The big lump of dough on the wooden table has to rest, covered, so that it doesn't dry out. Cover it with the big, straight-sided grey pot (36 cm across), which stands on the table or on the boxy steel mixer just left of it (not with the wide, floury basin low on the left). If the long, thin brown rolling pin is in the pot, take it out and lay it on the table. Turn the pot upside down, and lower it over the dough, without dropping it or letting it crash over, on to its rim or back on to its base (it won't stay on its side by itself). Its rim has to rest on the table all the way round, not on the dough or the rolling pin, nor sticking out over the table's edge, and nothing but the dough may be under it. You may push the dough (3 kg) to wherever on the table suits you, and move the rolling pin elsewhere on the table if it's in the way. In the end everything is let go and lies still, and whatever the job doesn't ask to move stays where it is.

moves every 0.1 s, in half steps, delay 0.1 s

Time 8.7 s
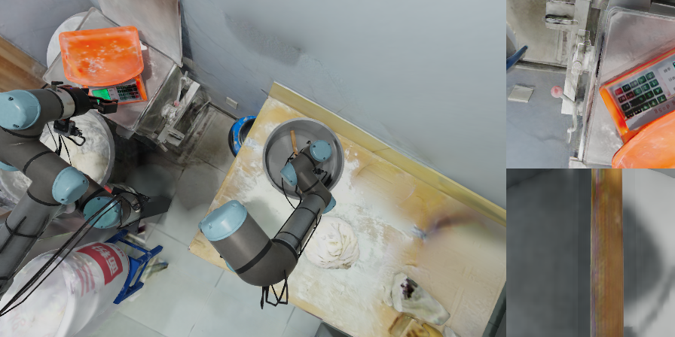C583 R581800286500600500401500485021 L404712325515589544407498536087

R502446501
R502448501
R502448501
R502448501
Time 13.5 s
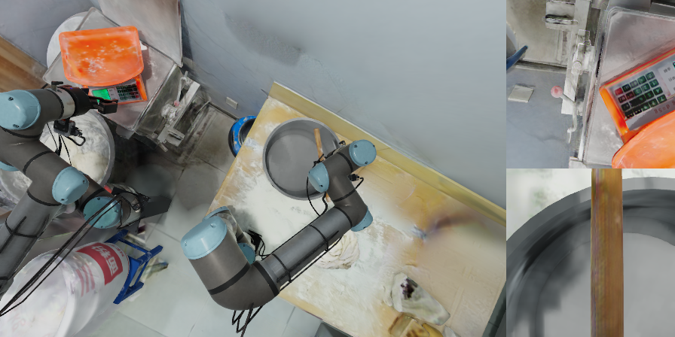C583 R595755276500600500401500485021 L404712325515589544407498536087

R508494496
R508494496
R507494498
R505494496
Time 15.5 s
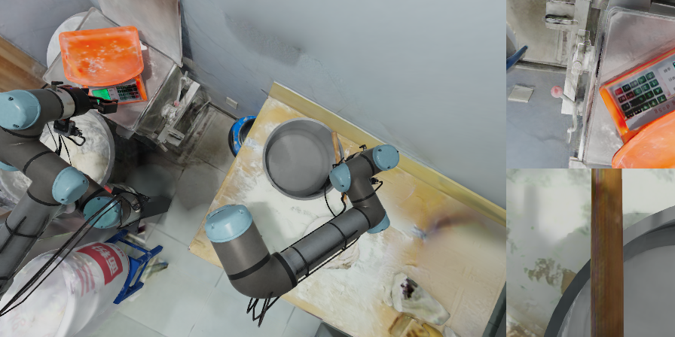C583 R618758273500600500401500487021 L404712325515589544407498536087

R703580431
R743608396500506500490
R683586415
R720616376500506500490
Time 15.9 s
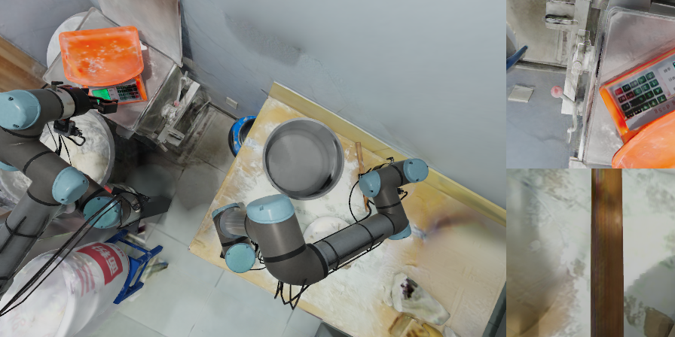C583 R647769264500600500401500489021 L404712325515589544407498536087

R666592400
R692618367500506500490
R695634347500506500490
R655612372
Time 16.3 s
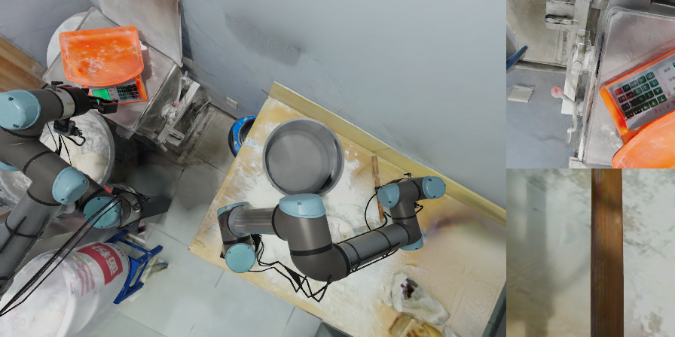C583 R670781251500600500400500491021 L404712325515589544407498536087

R641612371
R606590394
R571566426
R544544453
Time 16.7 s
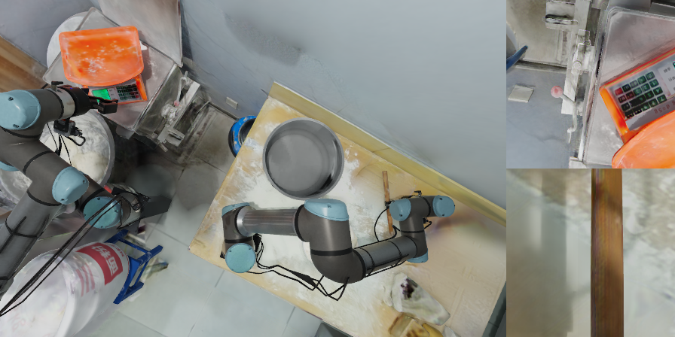C583 R688794235500600500400500493021 L404712325515589544407498536087

R522526474
R510514487
R505508494
R501506498
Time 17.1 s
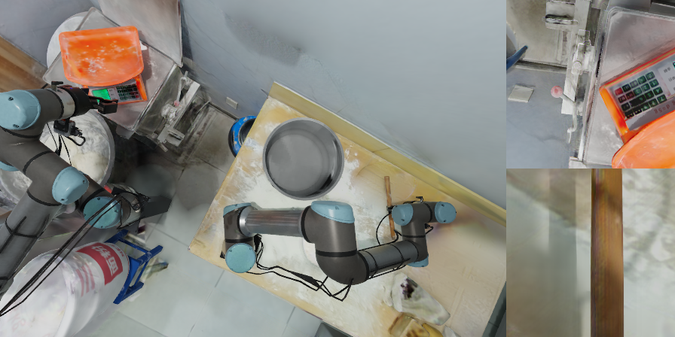C583 R692798231500600500400500493021 L404712325515589544407498536087

hold
hold
hold
hold
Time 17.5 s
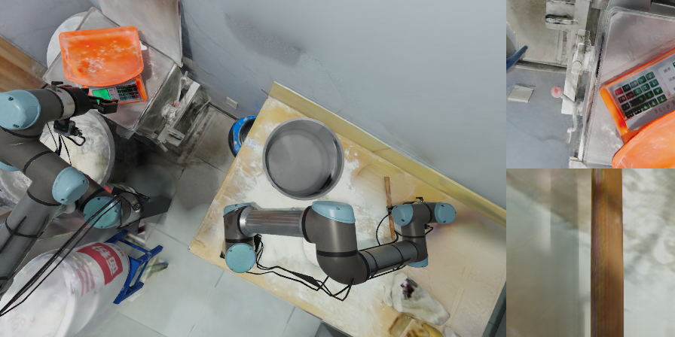C583 R692798231500600500400500493021 L404712325515589544407498536087

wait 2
R499508502
R498516499
R500522500
R501528498
R501530498
R501530498
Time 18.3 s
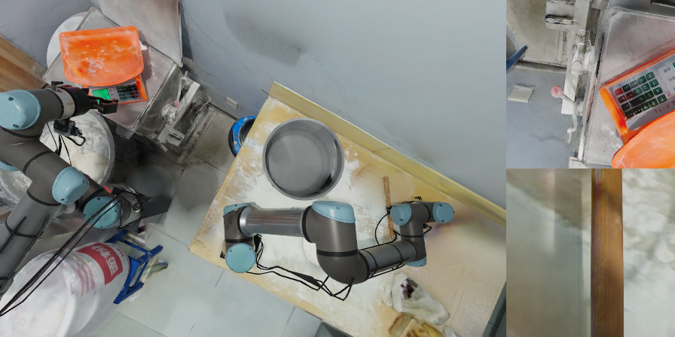C583 R692800231500600500400500493021 L404712325515589544407498536087

R501528498
R498524499
R498522499
R498520499
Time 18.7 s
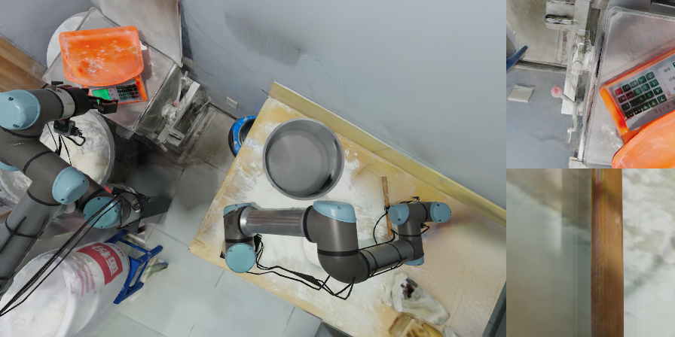C583 R692803231500600500400500493021 L404712325515589544407498536087

R501518498
R501518498
R501516498
R501516498
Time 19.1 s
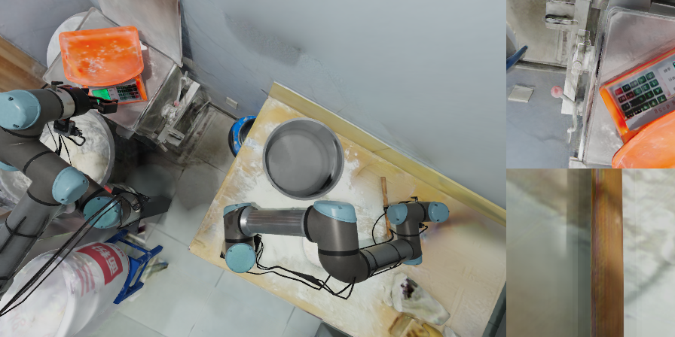C583 R692805231500600500400500493021 L404712325515589544407498536087

R501514498
R501514498
R501512498
R498512499
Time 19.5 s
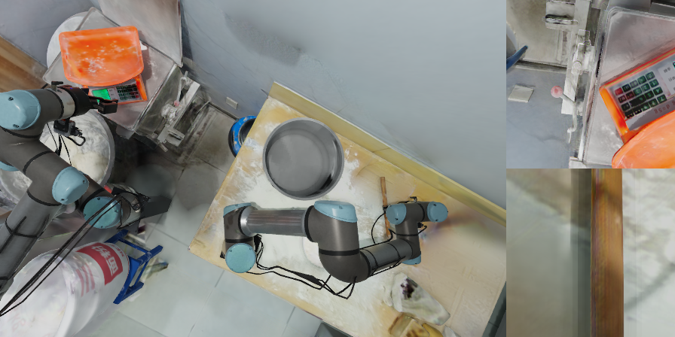C583 R692807231500600500400500493021 L404712325515589544407498536087

R498512499
R498510499
R501508498
R501508498
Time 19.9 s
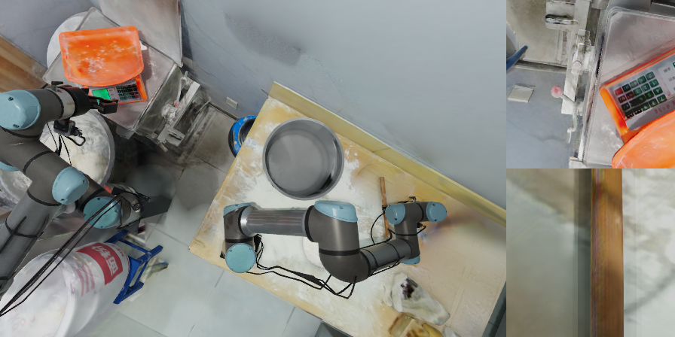C583 R692808231500600500400500493021 L404712325515589544407498536087

R501510498
R501510498
R501510498
R501510498
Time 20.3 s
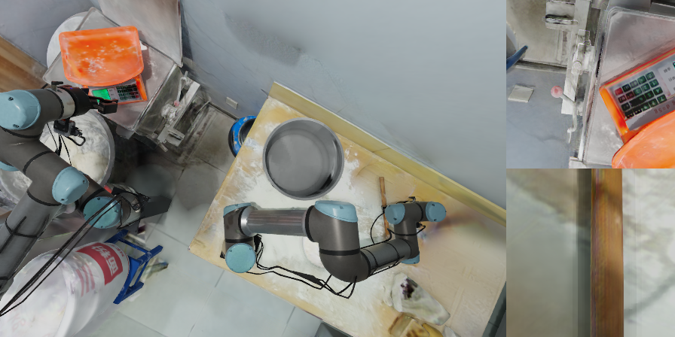C583 R692809231500600500400500493021 L404712325515589544407498536087

R501508498
R501508498
R498506499
R498504499
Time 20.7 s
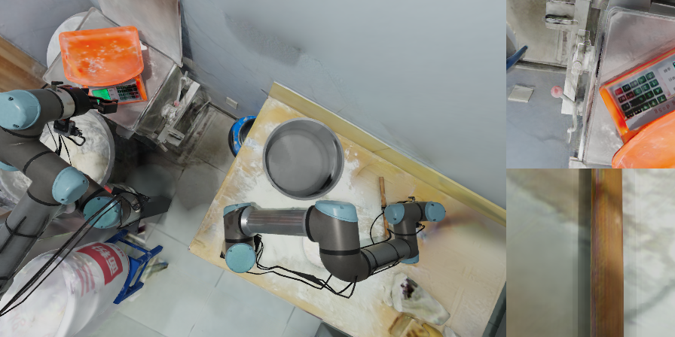C583 R692809231500600500400500493021 L404712325515589544407498536087

hold
hold
R501502498500502500540
R501502498500502500540
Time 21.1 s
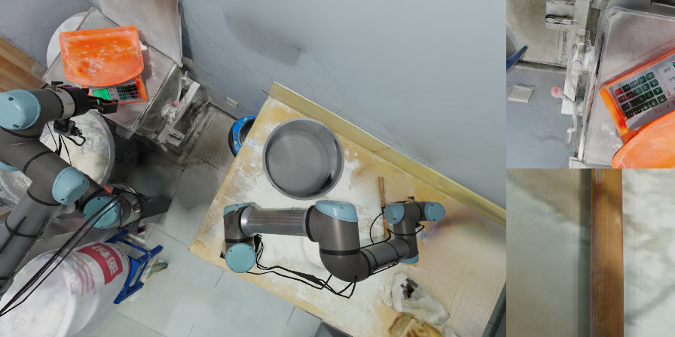C583 R692810231500600500400500493021 L404712325515589544407498536087

R501500498500502500540
R501500498500502500540
R501500498500500500540
R501500498500500500540
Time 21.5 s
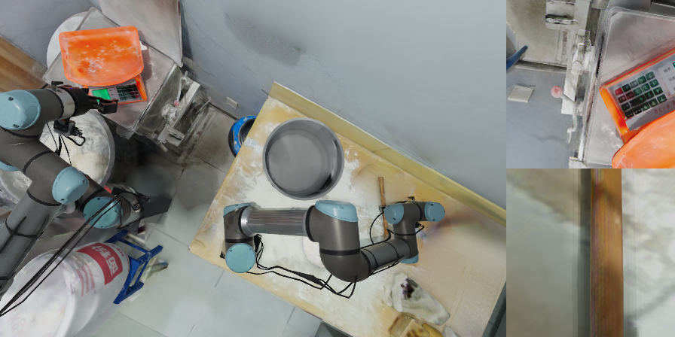C583 R692810231500600500400500494051 L404712325515589544407498536087

R500500500500500500529
R500500500500500500527
R500498500500500500519
R500498500500500500507
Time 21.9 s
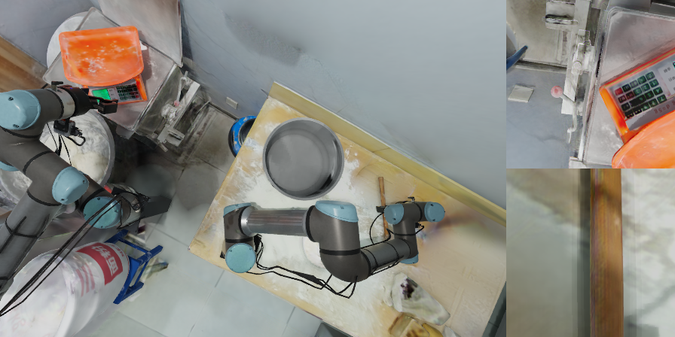C583 R692810231500600500400500494084 L404712325515589544407498536087

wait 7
R502498501
R502496501
R502484501
R500472500
R500472500
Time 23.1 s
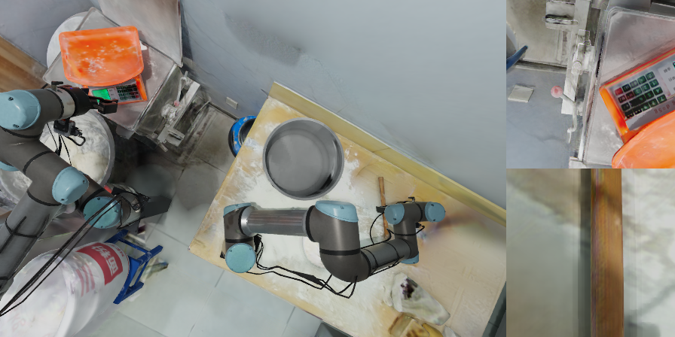C583 R692809231500600500400500494088 L404712325515589544407498536087

R500466500
R500462500
R500458500
R500454500
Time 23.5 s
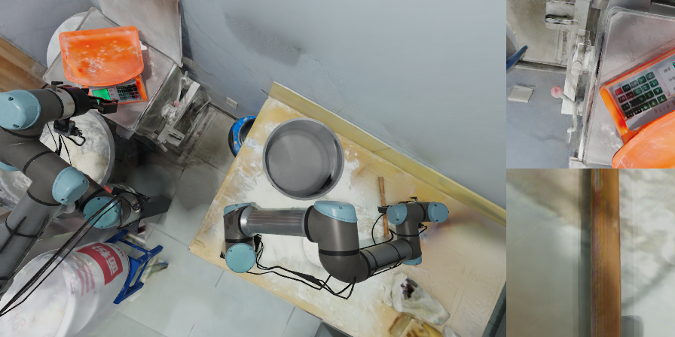C583 R692805231500600500400500494088 L404712325515589544407498536087

R500452500
R500458500
R500470500
R500482500
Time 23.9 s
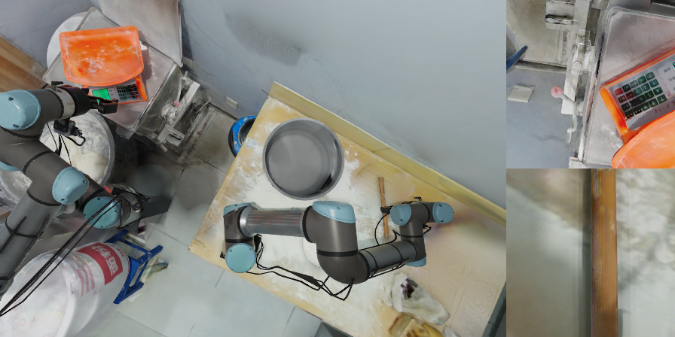C583 R692800231500600500400500494088 L404712325515589544407498536087

R499490502
R500494500
hold
hold
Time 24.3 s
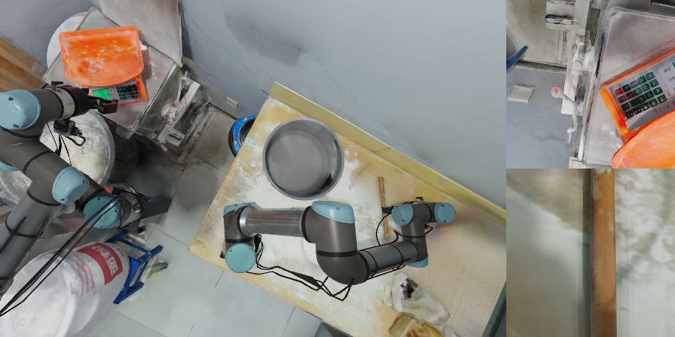C583 R692798231500600500400500494088 L404712325515589544407498536087

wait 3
R495496504497502500500
R482478514494506501500
R460452530486512502500
R434418548480520503500
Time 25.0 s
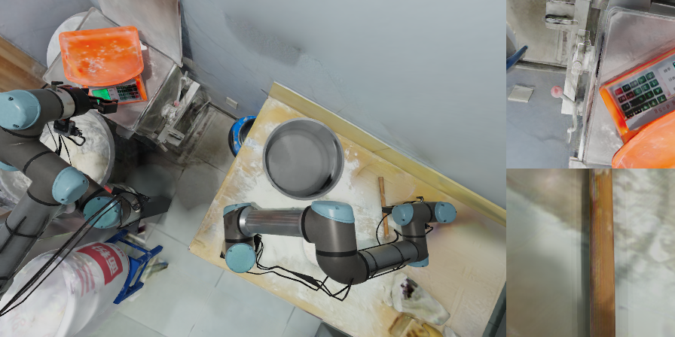C583 R691797231500600499400500495088 L404712325515589544407498536087

R406384561472528501500
R380354569466536499500
R355330571459542494500
R337312569456544489500
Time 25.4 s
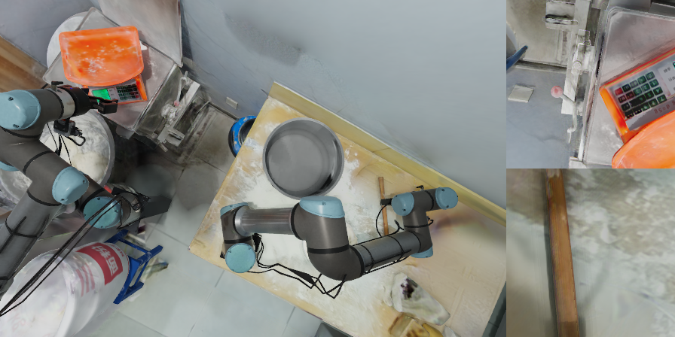C583 R682784238499599489400499506088 L404712325515589544407498536087

R370352552464534491500
R362344546464534485500
R358340538465534481500
R349330533463534477500
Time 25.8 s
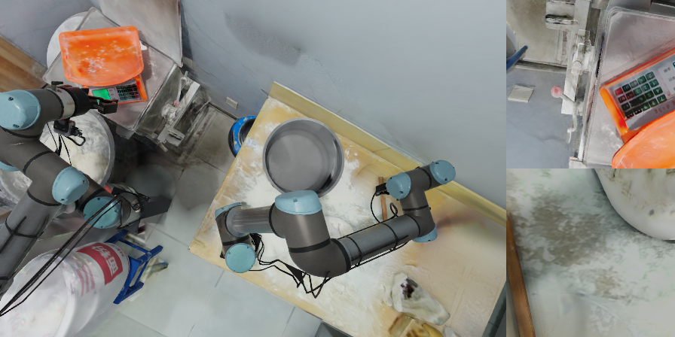C583 R665764245500596473403506522088 L404712325515589544407498536087

R347330527463532472500
R357342519466530472500
R379366511472524474500
R408400505479518479500
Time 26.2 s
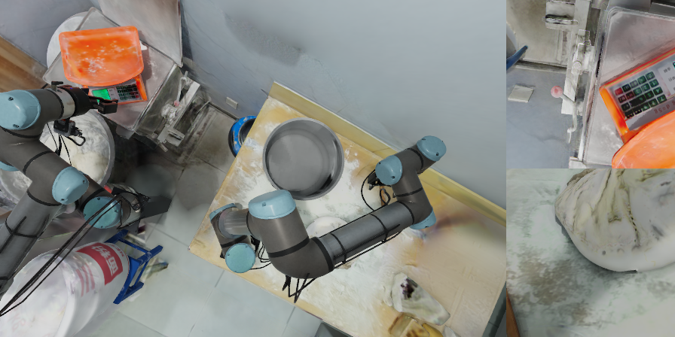C583 R647744249505591459408520533088 L404712325515589544407498536087

R440436502487510485500
R464462501492506491500
R480482500496502495500
R490492500
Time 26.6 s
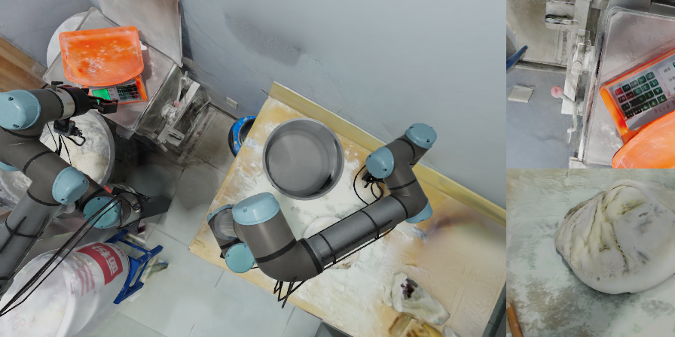C583 R638734249509587452411529536088 L404712325515589544407498536087

R496498499
hold
hold
hold
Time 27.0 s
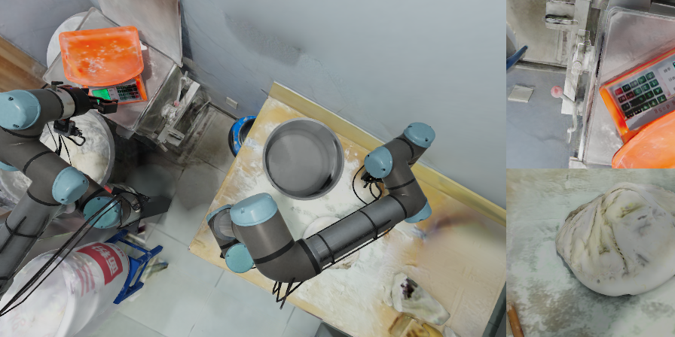C583 R638733249510587452412530536088 L404712325515589544407498536087

hold
R498504506
R493508522504504495500
R483518545506506489500
R470528575511510483500
R456540604515514477500
R439550632520518470500
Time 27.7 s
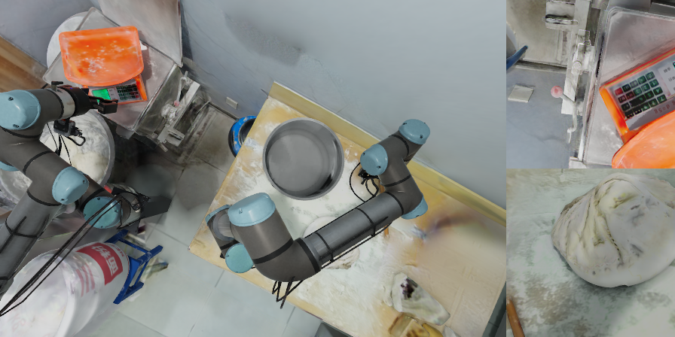C583 R636735254512588453414532539088 L404712325515589544407498536087

R421558656525522467500
R402566675532526464500
R381570686538530463500
R362574694542532464500
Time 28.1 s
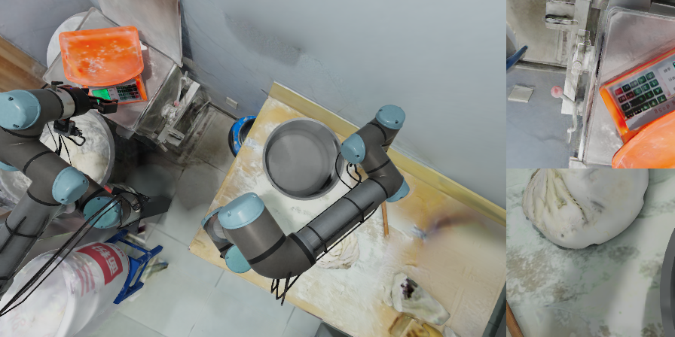C583 R627742272520590460422539549088 L404712325515589544407498536087

R342576694545534467500
R375558648537526475500
R361558643539526479500
R350558637542526481500
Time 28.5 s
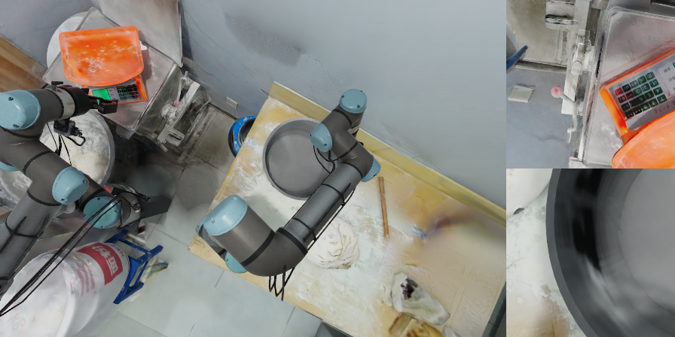C583 R611750294529592473436540565088 L404712325515589544407498536087

R331562640546528482500
R315562638549530485500
R309560629548528489500
R314554612546528492500
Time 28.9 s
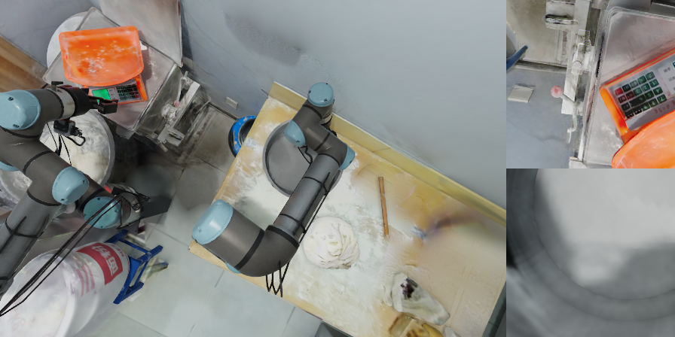C583 R592758310534593486446531579088 L404712325515589544407498536087

R327548595541524496500
R347540575536522499500
R374532557530518500500
R407524540522512501500
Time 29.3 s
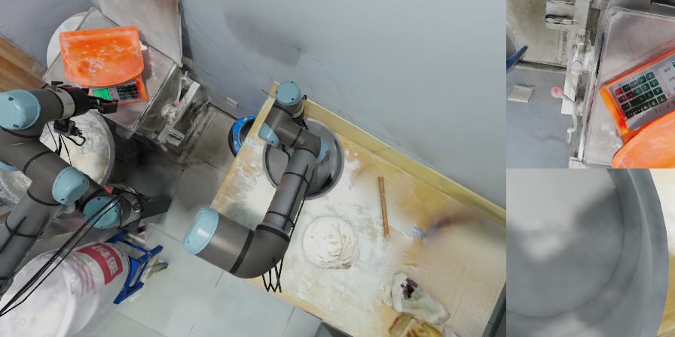C583 R571764322536593499456518588088 L404712325515589544407498536087

R441516525514508501500
R466508515507504500500
R482504507
R492502504
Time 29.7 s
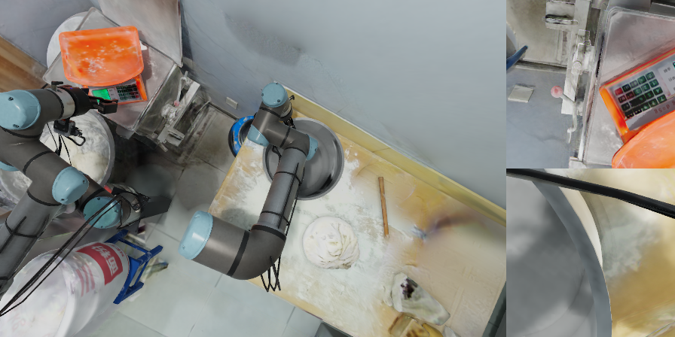C583 R562766326535593504460511591088 L404712325515589544407498536087

R496500502
hold
hold
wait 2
R502506501500500500473
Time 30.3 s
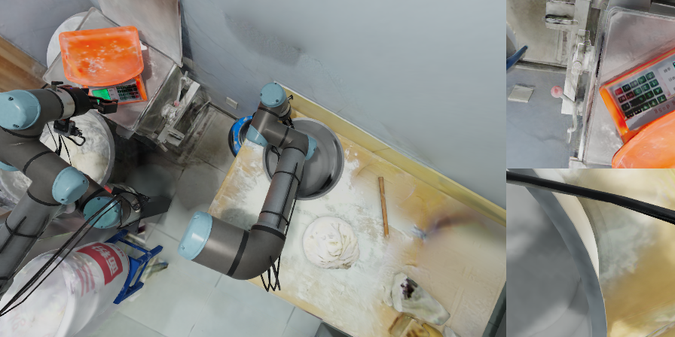C583 R561766326535593504460511591088 L404712325515589544407498536087

R506514502500500500473
R509522502500500500473
R512528501
R513534500500500500486
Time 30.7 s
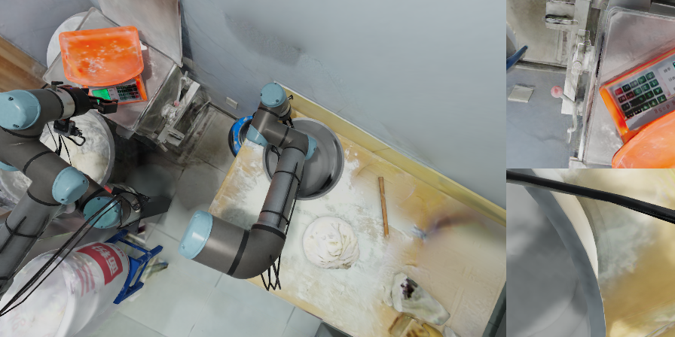C583 R562767327535593505460511591067 L404712325515589544407498536087

R513534500
R512532501
R510526500
R508524499
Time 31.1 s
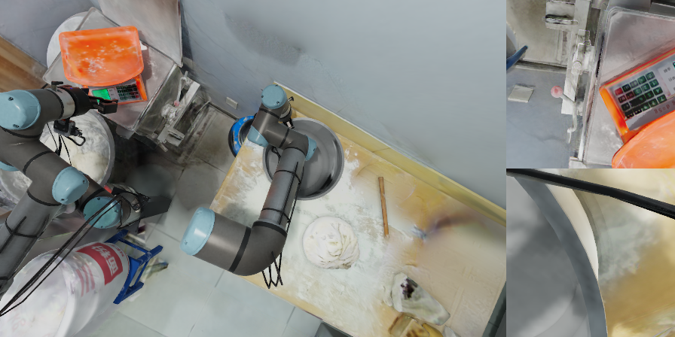C583 R563771327535593505460511591060 L404712325515589544407498536087

R508522499
R508520499
R507520500
R507520500
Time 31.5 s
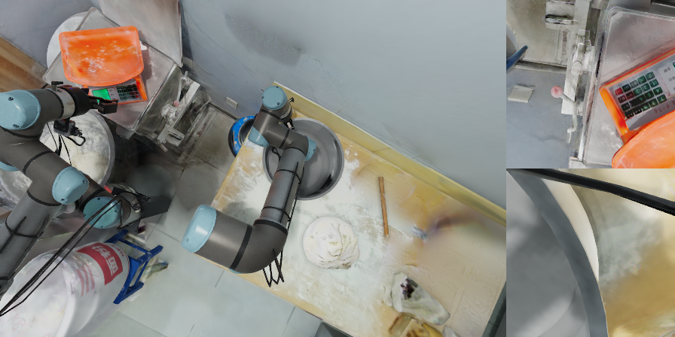C583 R564773327535593505460511591060 L404712325515589544407498536087

R507518500
R506516499
R506516499
R506514499
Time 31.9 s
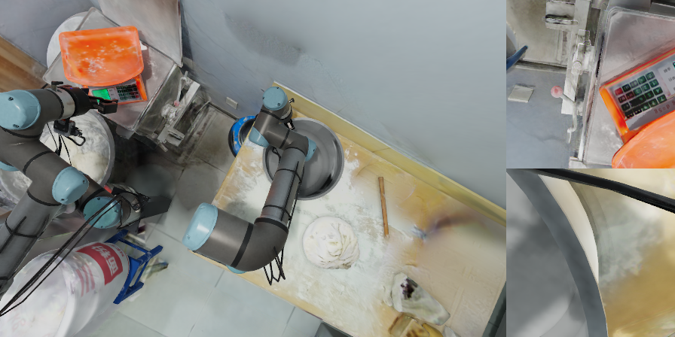C583 R565775327535593505460511591060 L404712325515589544407498536087

R506514499
R504512498
R504512498
R504510498
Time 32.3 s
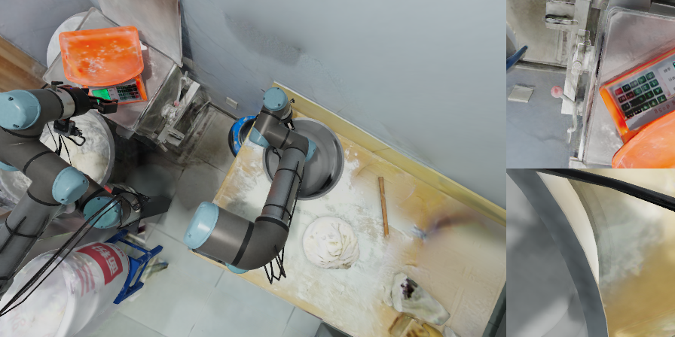C583 R565776327535593505460511591060 L404712325515589544407498536087

R504510498
R503510500
R503510500
R503510500
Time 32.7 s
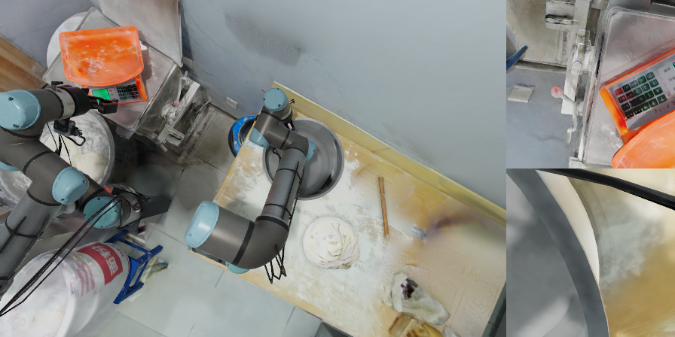C583 R565777327535593505460511591060 L404712325515589544407498536087

R504510498
R504510498
R504510498
R503508500
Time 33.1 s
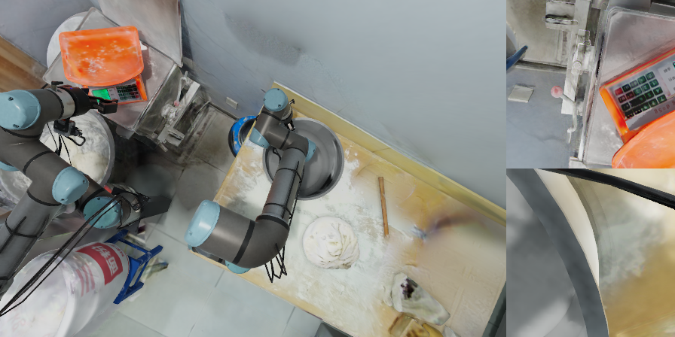C583 R566778327535593505460511591060 L404712325515589544407498536087

R503506500
R503506500
R501504498
R501504498
hold
R501502498500500500460
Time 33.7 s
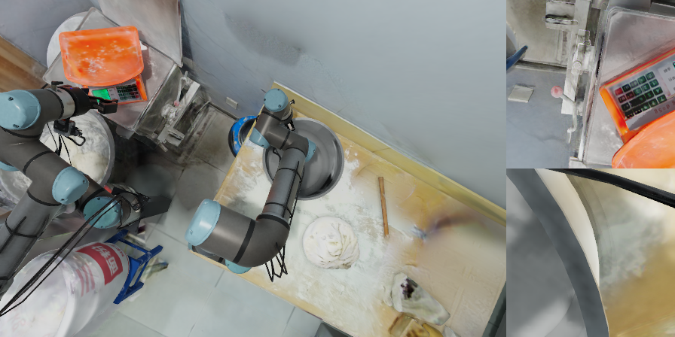C583 R566779327535593505460511591060 L404712325515589544407498536087

R501500498500500500460
R500500500500500500460
hold
R500498500500500500460
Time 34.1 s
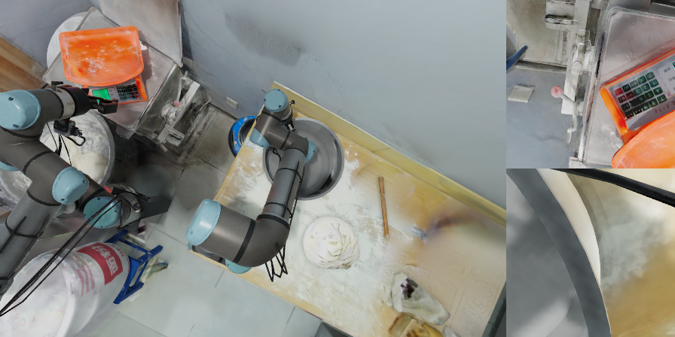C583 R566779327535593505460511591040 L404712325515589544407498536087

R500498500500500500468
R499500502500500500480
R500500500500500500480
R499500502500500500485
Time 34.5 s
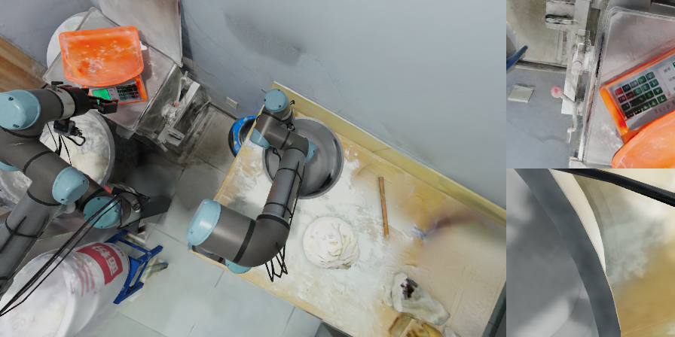C583 R566779327535593505460511591015 L404712325515589544407498536087

R499500502500500500485
R499500502500500500485
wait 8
R504488495503500502490
R504476491508500503490
R504474491509500504490
R505466486512500504490
R507462485514500505490
